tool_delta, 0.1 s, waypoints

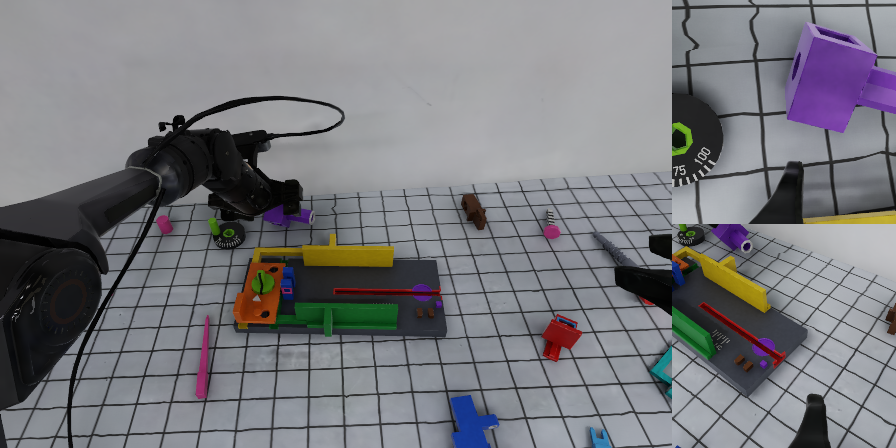R 302 340 262, -51 51 69, 80 1 60, 59. L -121 477 488, 20 87 45, 98 -18 -9, 76. Camera 577, -3 72 69, 100 4 0

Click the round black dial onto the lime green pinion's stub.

R500500500500499500501 L501471503501500499501
